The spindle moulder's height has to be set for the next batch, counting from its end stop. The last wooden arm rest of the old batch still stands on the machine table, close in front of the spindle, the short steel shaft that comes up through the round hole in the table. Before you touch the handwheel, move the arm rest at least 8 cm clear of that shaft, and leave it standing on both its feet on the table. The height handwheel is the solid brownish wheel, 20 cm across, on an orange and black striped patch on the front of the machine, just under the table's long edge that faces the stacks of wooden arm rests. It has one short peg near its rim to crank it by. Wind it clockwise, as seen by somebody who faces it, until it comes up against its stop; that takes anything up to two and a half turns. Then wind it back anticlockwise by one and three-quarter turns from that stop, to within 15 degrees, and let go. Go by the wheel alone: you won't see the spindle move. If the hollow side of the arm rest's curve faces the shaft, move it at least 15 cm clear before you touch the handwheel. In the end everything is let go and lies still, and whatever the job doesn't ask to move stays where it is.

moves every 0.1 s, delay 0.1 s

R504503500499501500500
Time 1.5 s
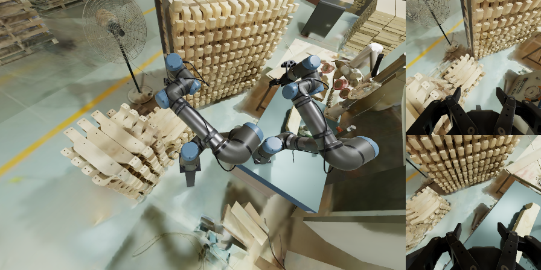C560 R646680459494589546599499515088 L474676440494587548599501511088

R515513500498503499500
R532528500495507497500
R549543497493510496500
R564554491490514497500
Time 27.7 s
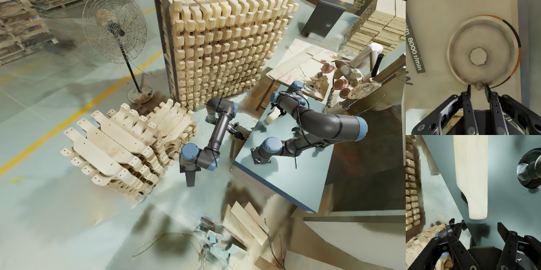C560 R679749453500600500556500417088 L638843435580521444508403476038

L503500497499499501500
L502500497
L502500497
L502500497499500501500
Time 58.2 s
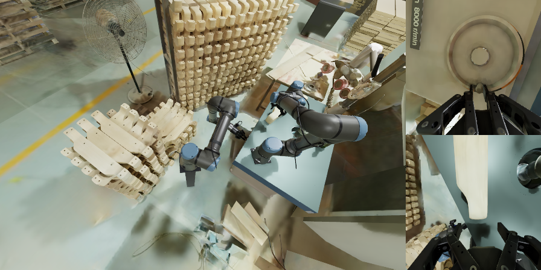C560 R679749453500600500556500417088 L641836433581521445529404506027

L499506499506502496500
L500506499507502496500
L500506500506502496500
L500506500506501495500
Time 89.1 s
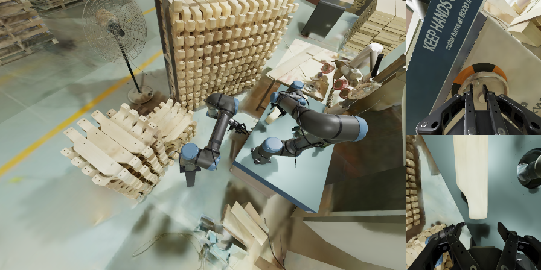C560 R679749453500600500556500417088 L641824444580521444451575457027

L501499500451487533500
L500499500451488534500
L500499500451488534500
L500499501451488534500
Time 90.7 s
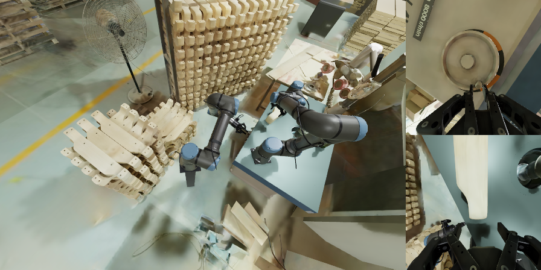C560 R679749453500600500556500417088 L641823444580521444549424543027

L502501499468492521500
L504501498487496509500
L505501497
L505501496
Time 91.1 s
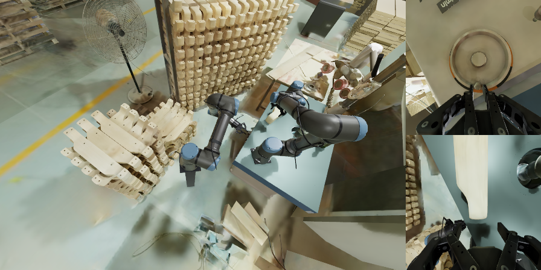C560 R679749453500600500556500417088 L642824443580521444558449564027

L504499497
L504499497
L504499497
L504499498
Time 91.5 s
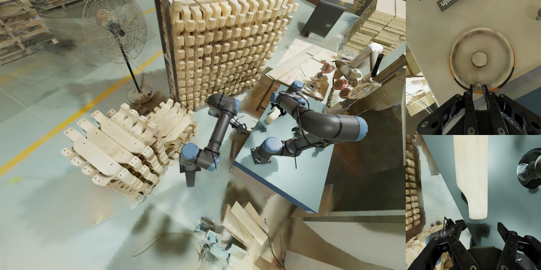C560 R679749453500600500556500417088 L643823442580521444558449564027

L503499498
L503500499
L503500499
L503500499
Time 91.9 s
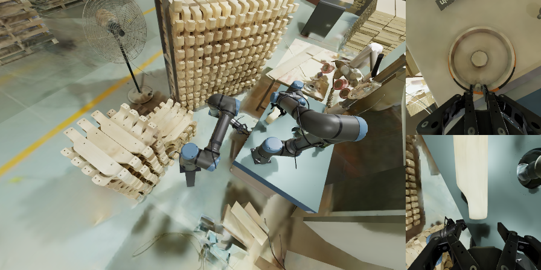C560 R679749453500600500556500417088 L644823442580521444558449564027

L502500498
L502500498
L502500498
L503500498
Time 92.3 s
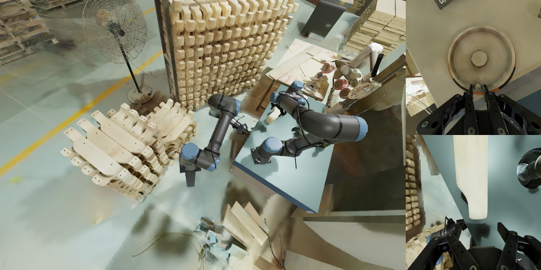C560 R679749453500600500556500417088 L645823441580521444558449564027

L503500498
L503500498
L502500498
L501501498
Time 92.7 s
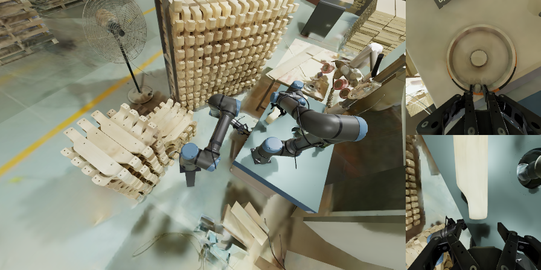C560 R679749453500600500556500417088 L646823441580521444558449564027

L501501499
hold
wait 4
L499501498502501498500
L498502497504501496500
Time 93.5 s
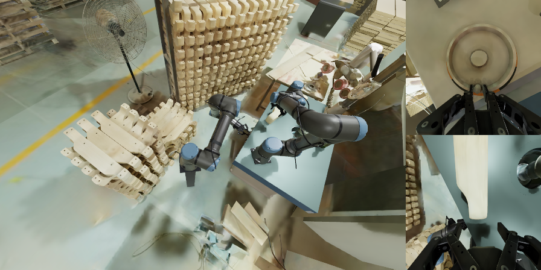C560 R679749453500600500556500417088 L646824440580521444557447563027

L497503496506501495500
L497503496506501496500
L496504497506502496500
L496504496506502496500
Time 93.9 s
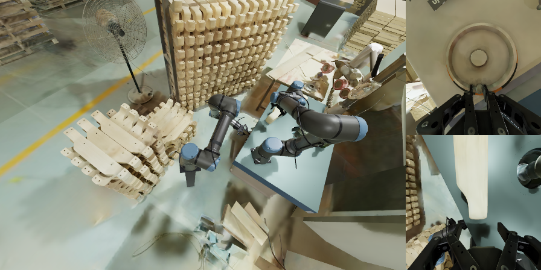C560 R679749453500600500556500417088 L645824439581521445555441558027

L497504496506502496500
L497504496506501496500
L497504496506502496500
L497505495506502496500
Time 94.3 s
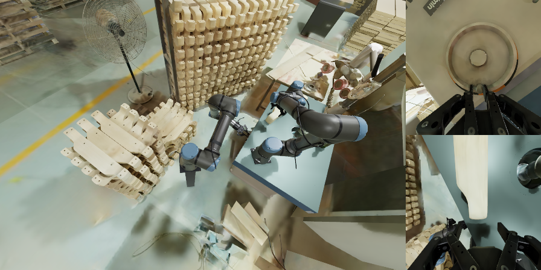C560 R679749453500600500556500417088 L644825438581520445553433552027

L497505496506502496500
L497505496506501496500
L496505496506501496500
L496505496506501496500
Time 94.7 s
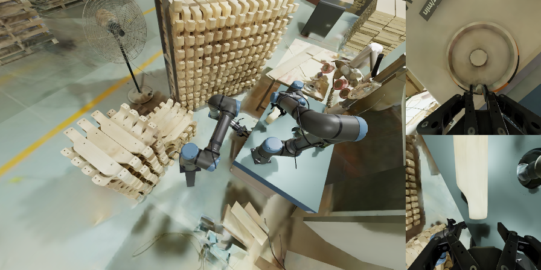C560 R679749453500600500556500417088 L644827437581521445550426546027

L497505497506502496500
L497506496506502496500
L497506497506502496500
L497505496506502496500
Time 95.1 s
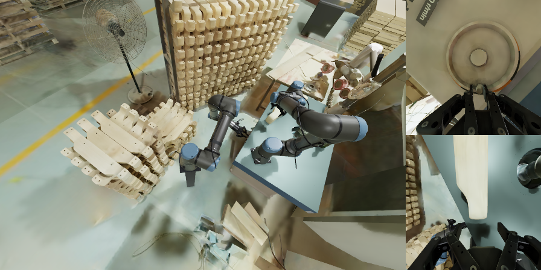C560 R679749453500600500556500417088 L643829436581521445547420539027

L497505497506502496500
L497505497506502496500
L497506497506501496500
L497506497506501496500
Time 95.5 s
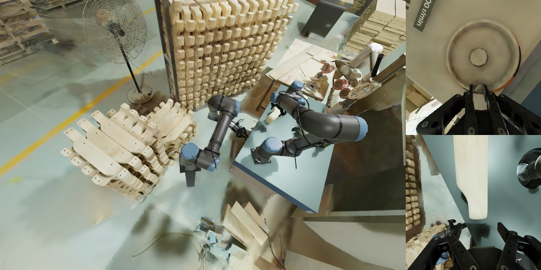C560 R679749453500600500556500417088 L642830435581521444543415531027

L498506497506501496500
L498506497506502496500
L498506497506502496500
L497506497505502496500
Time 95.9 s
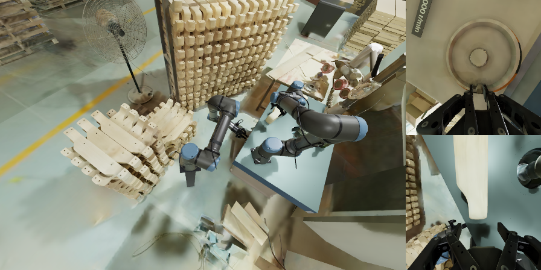C560 R679749453500600500556500417088 L642832434581521445539411523027

L498506497506502496500
L498506498506502496500
L498506498506501496500
L498506498506501496500
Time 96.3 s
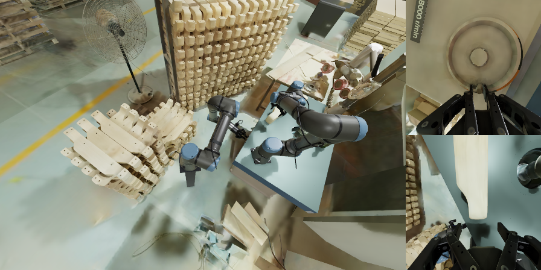C560 R679749453500600500556500417088 L641834434581520444534407516027

L498506498506501496500
L498506498506502496500
L498506498506502496500
L499506499506502496500
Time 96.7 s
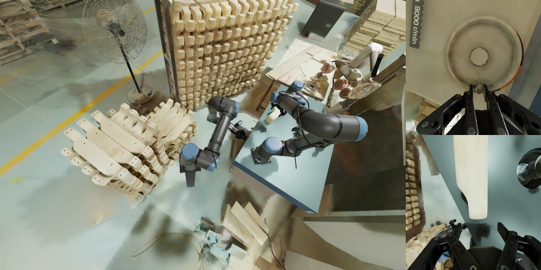C560 R679749453500600500556500417088 L641836433581520445530405508027

L499506499506502496500
L499506499506502496500
L498506499506501496500
L498506499506501496500
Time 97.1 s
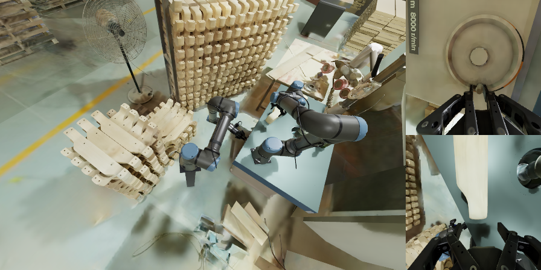C560 R679749453500600500556500417088 L641838433581521444525403500027

L499506499506501496500
L499506499506502496500
L499507499506502496500
L499506499506502496500
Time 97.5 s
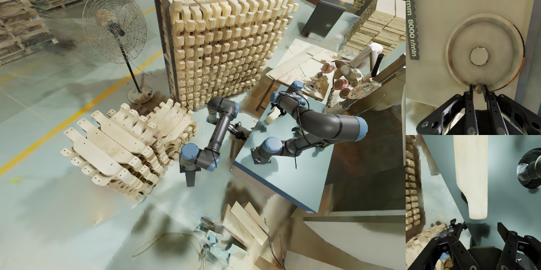C560 R679749453500600500556500417088 L641840433581520445519402492027

L499506499506502496500
L500506499506502496500
L500507500506502496500
L500506500506501496500
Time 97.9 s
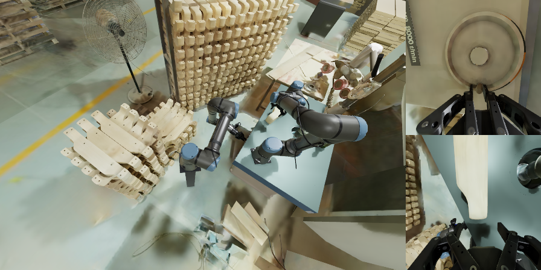C560 R679749453500600500556500417088 L641842433581520444513402483027

L500506500506501496500
L500506500506501496500
L499506500506502496500
L499506500506502496500
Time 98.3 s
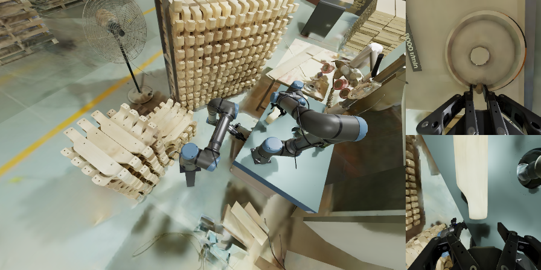C560 R679749453500600500556500417088 L641844433581520445508403476027

L500506500506502496500
L500506500506502496500
L500506501506502496500
L500506501506502496500
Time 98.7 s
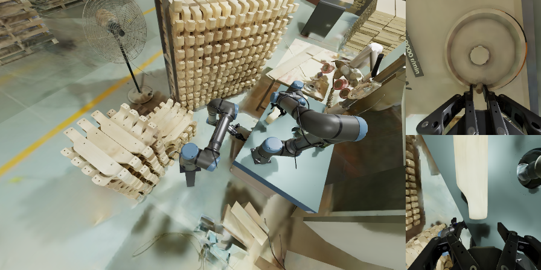C560 R679749453500600500556500417088 L641846433580520444503405469027

L500506501506501496500
L501506501506501496500
L501505501506501496500
L501506501506502496500
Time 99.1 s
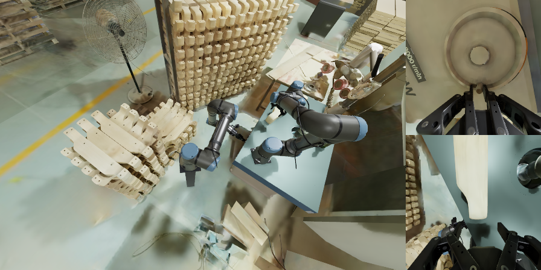C560 R679749453500600500556500417088 L641848434581521445497408462027

L501505501507502496500
L501506501506502496500
L501505501506502496500
L501506502506502496500
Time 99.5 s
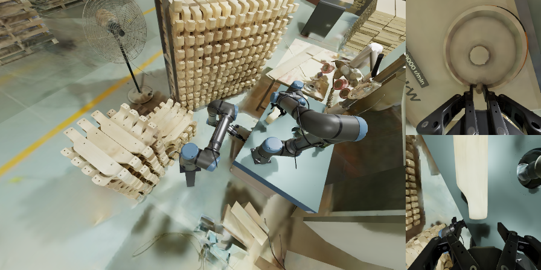C560 R679749453500600500556500417088 L642849434580521444491411455027

L501505502506501496500
L501505502506501496500
L500503501504501497500
L500503501504501497500
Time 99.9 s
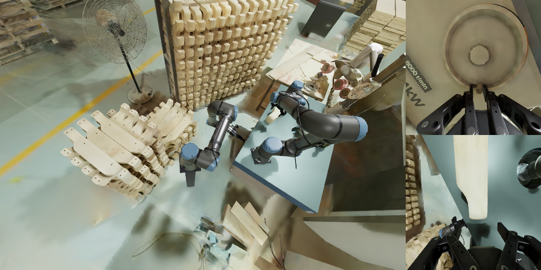C560 R679749453500600500556500417088 L642851435581521445486415448027

L500503501504501498500
L501504501504501497500
L501504502503501498500
L501503501503501498500
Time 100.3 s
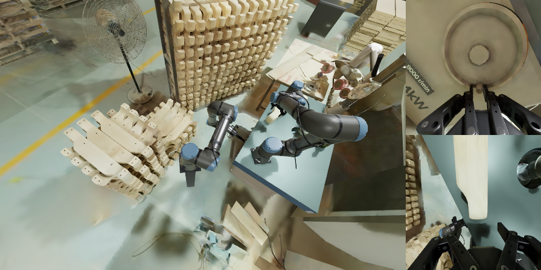C560 R679749453500600500556500417088 L642852435581521445483418445027

L500502501503501498500
L500502501503501498500
L500502501503501498500
L501503501503501498500
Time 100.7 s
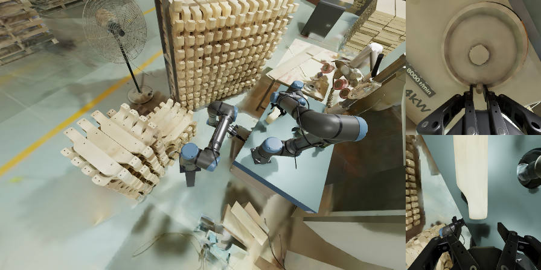C560 R679749453500600500556500417088 L643853436581521444481421442027

L501503502503501498500
L501503502503501498500
L500502501503501498500
L500502501503501498500
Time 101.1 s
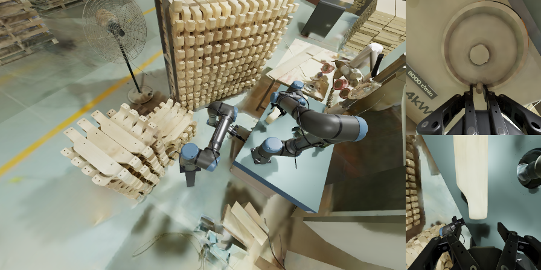C560 R679749453500600500556500417088 L643854436580521444478424439027

L500502501503500498500
L501503502503500498500
L501502501
hold
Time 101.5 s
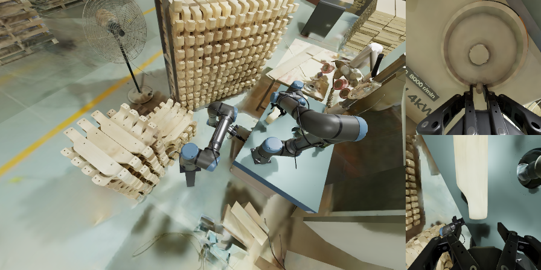C560 R679749453500600500556500417088 L643854437581521445476426437027

hold
hold
L500501501502501498500
L501503502505502497500
L502504503506502496500
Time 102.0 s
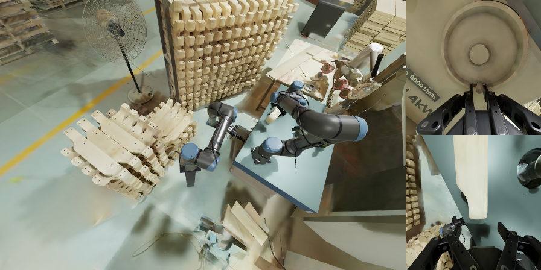C560 R679749453500600500556500417088 L644855437581520444474428435027

L502504503506501496500
L502504503506501496500
L502504504506502496500
L502504504506502496500
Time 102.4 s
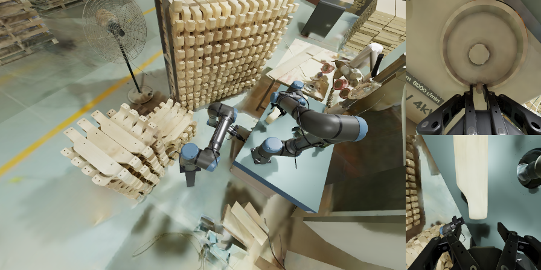C560 R679749453500600500556500417088 L644856438581521445469435430027

L502504504506502495500
L502503504507501495500
L502503504507501496500
L502503504506501496500
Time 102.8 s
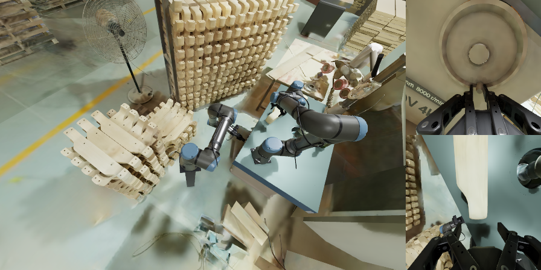C560 R679749453500600500556500417088 L645858440581521445464444426027

L502503504506502496500
L503503504506502496500
L503503504506502496500
L503503504506502496500
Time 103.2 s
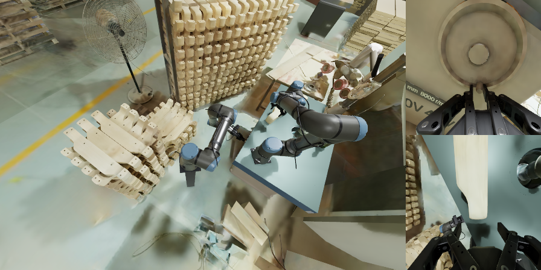C560 R679749453500600500556500417088 L646859441580521444460451423027

L503503504506502496500
L502502504506501496500
L503502504506501495500
L503502504506501495500
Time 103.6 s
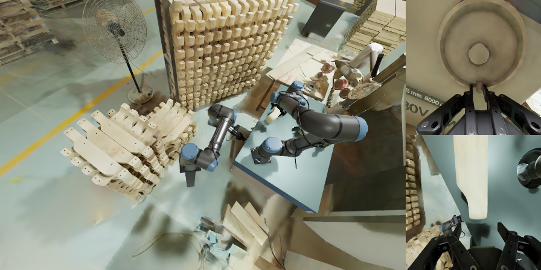C560 R679749453500600500556500417088 L647859442581521445456459420027

L503503505506502496500
L503502505506502496500
L502502505506502496500
L502502505506501496500
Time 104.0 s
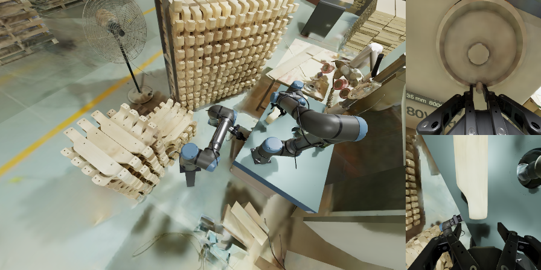C560 R679749453500600500556500417088 L648860444580520444452468419027

L503502505506501496500
L503501505507501496500
L503501505507502495500
L503501505506502495500
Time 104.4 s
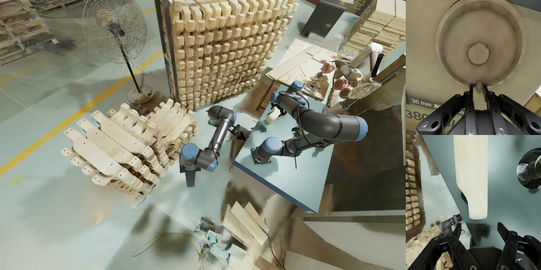C560 R679749453500600500556500417088 L649861445581521445449477417027

L503501505506502496500
L503501505506501496500
L503500505507501496500
L503500505506502495500
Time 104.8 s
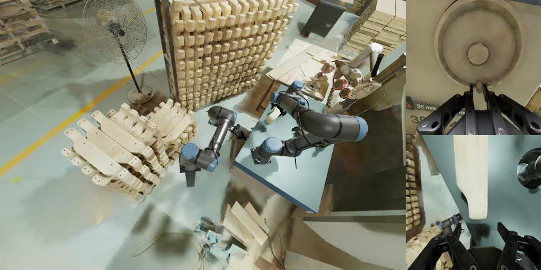C560 R679749453500600500556500417088 L650861447581521445446486417027

L503500505506502496500
L503500505506502496500
L503500505506501496500
L503500505507501496500
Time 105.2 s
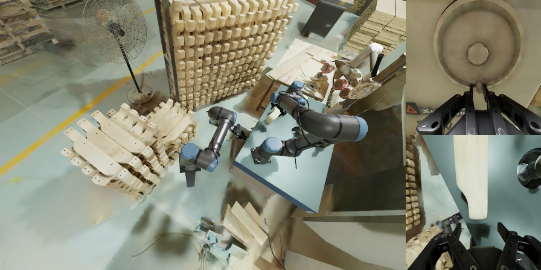C560 R679749453500600500556500417088 L651861448580521444444495417027

L504500506506501496500
L503500506507502495500
L500500500500500500500
L500500500500500500500
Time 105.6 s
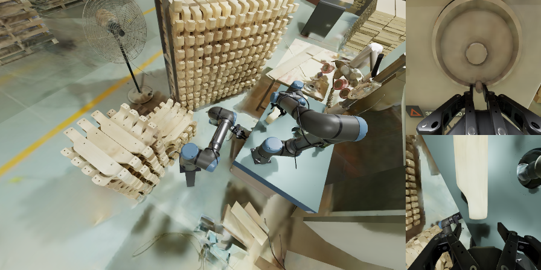C560 R679749453500600500556500417088 L652862448580521444442502418027

L499498500497499502500
L499497501
L500497502
L500497503
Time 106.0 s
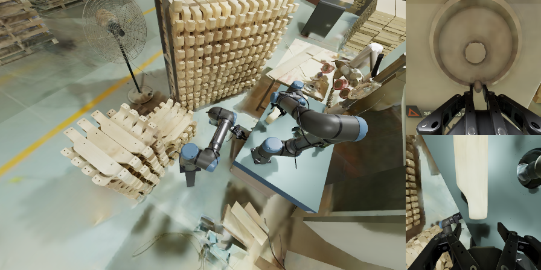C560 R679749453500600500556500417088 L651862448580520444443498418027

L500498502
L500498502
L497497498495498504500
L494496494489497508500
L492495491485496511500
L493495491484496511500
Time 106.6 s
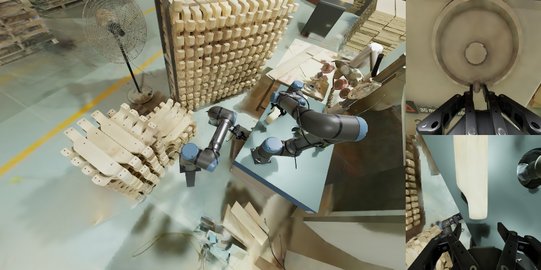C560 R679749453500600500556500417088 L650861446580521444446485417027

L493495490484495511500
L493494490484495511500
L493493490484496511500
L493492491484496511500
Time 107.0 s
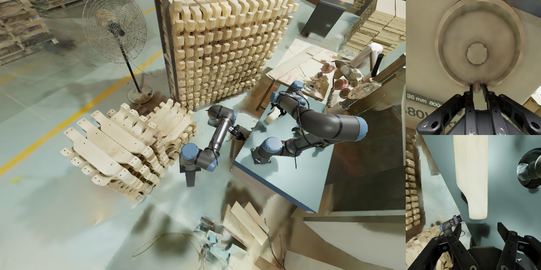C560 R679749453500600500556500417088 L647859442581521445455461420027

L493491492484496511500
L494491492485496511500
L494490493485496511500
L494490493484496511500
